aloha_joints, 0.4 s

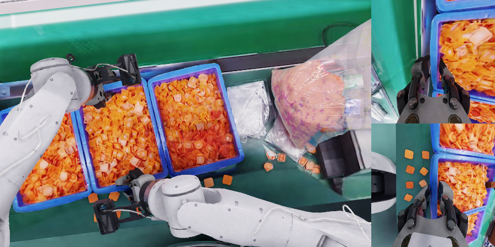R joints -52 -76 21 -100 -78 -28 59, 320 134 75, 26 54 -80, 92 12 37, 21. L joints 19 -62 -15 -60 53 -46 -40, 558 155 76, 23 -28 -93, -97 -12 -21, 21. Camera 240 6 1151, 19 -2 -98, -12 -99 0
[0.333, -1.090, -0.262, -1.039, 0.930, -0.797, -0.693, 0.18, -0.902, -1.331, 0.372, -1.748, -1.361, -0.481, 1.037, 0.17]

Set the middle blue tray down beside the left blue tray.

[0.279, -1.065, -0.196, -1.080, 0.849, -0.773, -0.714, 0.00, -0.893, -1.333, 0.387, -1.784, -1.327, -0.487, 1.086, 0.00]
